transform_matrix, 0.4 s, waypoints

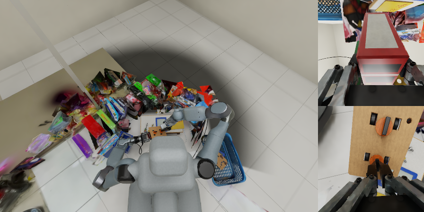R 369 0 303, -13 44 -89, 88 47 11, 7. L 348 72 266, 28 -96 -10, 96 28 -1, 50. Camera -85 35 1647, 47 -1 -88, -3 -100 -1
right matrix: -0.466 0.875 -0.130 0.369 0.763 0.472 0.442 0.000 0.448 0.107 -0.888 0.303; gripper: 0.007
left matrix: -0.034 0.961 0.276 0.348 0.092 0.278 -0.956 0.072 -0.995 -0.007 -0.097 0.266; gripper: 0.050

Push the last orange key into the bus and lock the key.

right matrix: -0.235 0.963 -0.133 0.369 0.855 0.270 0.442 0.000 0.462 -0.010 -0.887 0.304; gripper: 0.000
left matrix: -0.034 0.960 0.276 0.348 0.092 0.278 -0.956 0.072 -0.995 -0.007 -0.097 0.267; gripper: 0.009
